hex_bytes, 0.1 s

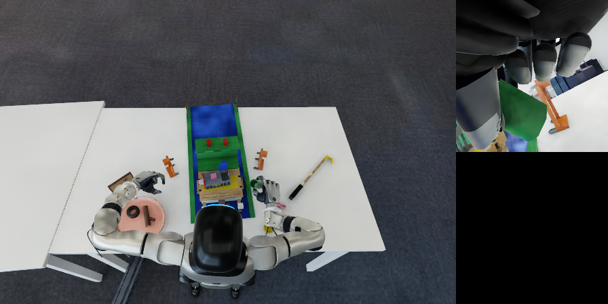R 134 1023 463, -53 64 55, -29 47 -83, 35, tips -14 -74 126, -14 -122 125, -1 -83 78, 13 -85 73, 29 -88 66. L -236 997 437, 69 70 -15, 20 1 98, 30, tips 20 69 134, 19 111 132, 19 80 82, 32 83 74, 44 86 63. Camera 1119, 2 86 51, 100 -2 0

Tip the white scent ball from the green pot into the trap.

7217798887E08766C2FFF8008008008008008008008008008008008008008008008008008008008008009C2800800800800800800800800800800800800800800800
